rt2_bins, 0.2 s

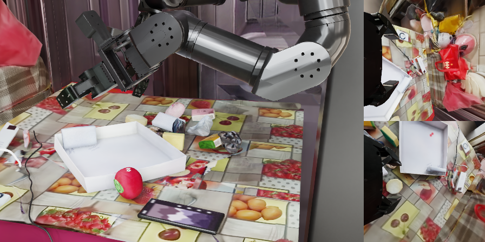R 457 -113 115, 28 27 -92, 69 -72 0, 88. L 462 227 197, 81 -13 -58, -16 -99 -1, 107. Camera -21 1116 510, 23 -91 -35, -97 -25 1

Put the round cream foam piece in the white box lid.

0 120 107 105 123 135 131 41 128 128 128 128 128 128 0
